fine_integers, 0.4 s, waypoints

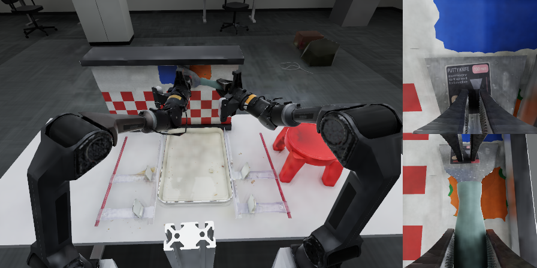R 481 -101 280, 85 52 -1, 1 0 100, 27. L 529 15 276, 97 -26 1, -1 0 100, 9. Camera -121 -4 637, 72 -4 -70, -5 -100 -1
48129,-10108,28050,9062,16085,15921,2671,52891,1545,27594,13134,10103,10155,920

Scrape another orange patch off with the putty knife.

47549,-4965,28300,8476,16331,16248,0,53757,5387,27784,13068,10227,10246,888
